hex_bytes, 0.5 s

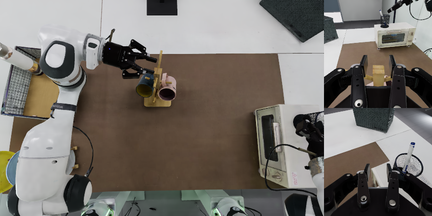R 532 523 31, 38 56 74, 89 -2 -45, 40. L -29 510 229, 96 21 -19, -19 -1 -98, 41. Camera 882, 1 99 15, 100 -1 0

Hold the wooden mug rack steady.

6DF51F7C587C7AB7AE8AC80080080080080080087B
